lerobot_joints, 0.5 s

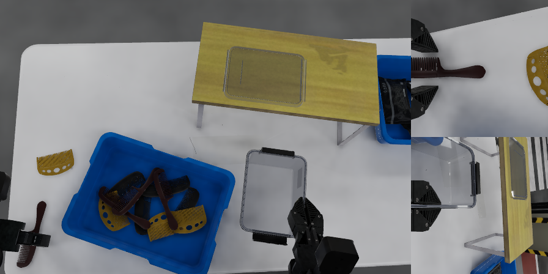R joints -1 -14 49 -120 -41 28 -73, 406 -19 128, 81 -8 -57, -13 -99 -5, 4. L joints -38 76 -52 -75 63 67 -18, 343 569 9, 0 0 -100, -9 -100 0, 52. Camera 294 210 869, 33 -4 -94, 0 -100 4
{"right_j1.pos": -1.0, "right_j2.pos": -13.5, "right_j3.pos": 48.9, "right_j4.pos": -120.1, "right_j5.pos": -41.1, "right_j6.pos": 27.8, "right_j7.pos": -72.6, "right_grip.pos": 4, "left_j1.pos": -37.7, "left_j2.pos": 75.6, "left_j3.pos": -51.8, "left_j4.pos": -74.9, "left_j5.pos": 63.0, "left_j6.pos": 67.0, "left_j7.pos": -17.9, "left_grip.pos": 48}

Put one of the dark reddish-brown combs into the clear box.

{"right_j1.pos": -1.0, "right_j2.pos": -13.5, "right_j3.pos": 48.9, "right_j4.pos": -120.1, "right_j5.pos": -41.1, "right_j6.pos": 27.8, "right_j7.pos": -72.6, "right_grip.pos": 0, "left_j1.pos": -37.9, "left_j2.pos": 76.0, "left_j3.pos": -51.9, "left_j4.pos": -75.2, "left_j5.pos": 63.0, "left_j6.pos": 67.3, "left_j7.pos": -18.3, "left_grip.pos": 18}
